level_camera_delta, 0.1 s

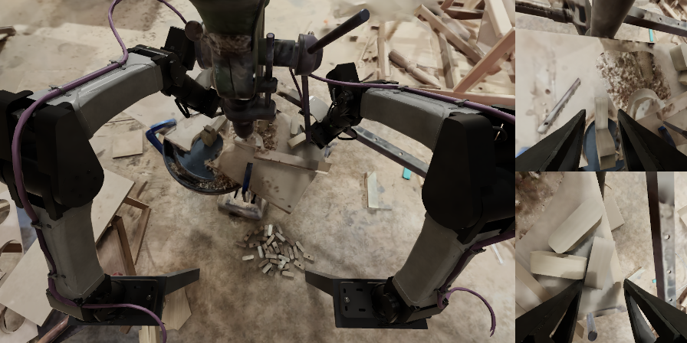R 186 593 336, -15 97 19, 75 -2 67, 55. L -117 545 397, 37 90 23, 82 -20 -53, 42. Camera 612, 1 94 35, 100 -1 0

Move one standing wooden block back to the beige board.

R500500500500500500499 L500506493495500501500
